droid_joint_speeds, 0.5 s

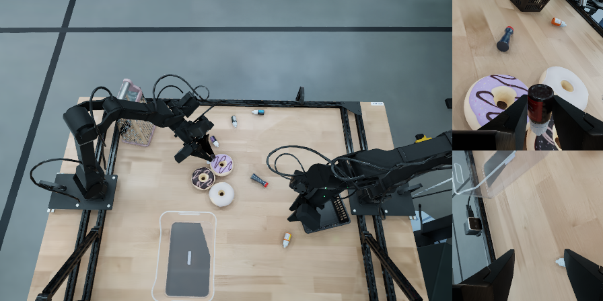R joints 14 64 49 -36 -11 45, -103 -166 185, -34 56 -75, 78 -28 -56, 40. L joints 39 108 56 -12 61 36, 108 75 86, -55 -70 -45, -83 41 38, 18. Camera -295 20 1034, 41 0 -91, 1 -100 0

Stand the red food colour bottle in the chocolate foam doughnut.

[0.00, 0.00, 0.00, 0.00, 0.00, 0.00, 0.50, -0.01, -0.16, -0.38, 0.53, 0.52, 0.47, 0.97]
